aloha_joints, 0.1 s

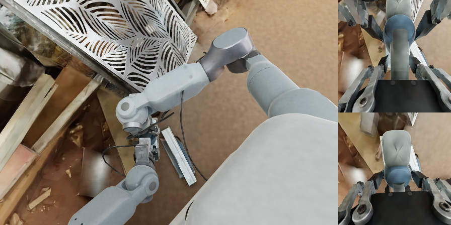R joints -7 62 -60 93 155 21 78, 358 -58 163, -8 -3 -100, -68 -73 7, 73. L joints 9 -55 82 -109 -85 17 -46, 327 -29 147, 38 -36 -86, -68 -73 1, 49. Camera 127 53 1186, 22 -23 -95, -73 -69 0
[0.156, -0.969, 1.426, -1.903, -1.489, 0.302, -0.804, 0.48, -0.127, 1.089, -1.044, 1.617, 2.699, 0.362, 1.356, 0.72]

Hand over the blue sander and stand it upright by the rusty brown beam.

[0.155, -0.978, 1.420, -1.893, -1.497, 0.307, -0.803, 0.47, -0.127, 1.089, -1.044, 1.617, 2.699, 0.362, 1.356, 0.32]
